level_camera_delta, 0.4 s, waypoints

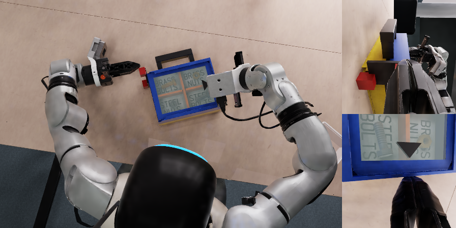R 119 849 240, -47 86 19, -21 -32 92, 0. L -88 857 279, 98 3 21, 3 -100 2, 0. Camera 920, 0 98 18, 100 0 0

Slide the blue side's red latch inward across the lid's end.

R497500499500499500500 L508495483501501498500
